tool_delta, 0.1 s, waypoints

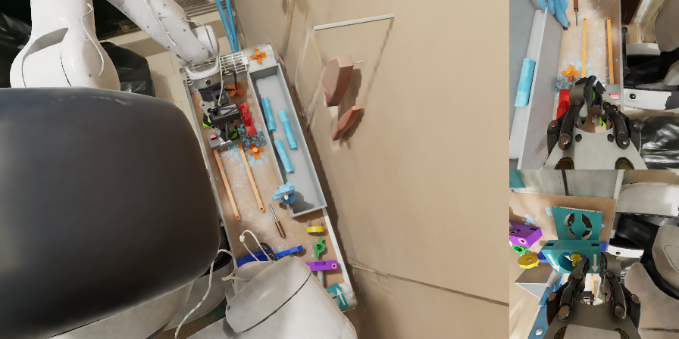R -1 973 -95, -1 100 -1, -94 -1 -33, 19. L -78 986 278, 27 60 -75, -94 1 -33, 0. Camera 1056, 0 98 19, 100 0 0

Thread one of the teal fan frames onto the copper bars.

R456495501500499497481 L496503501499499499500
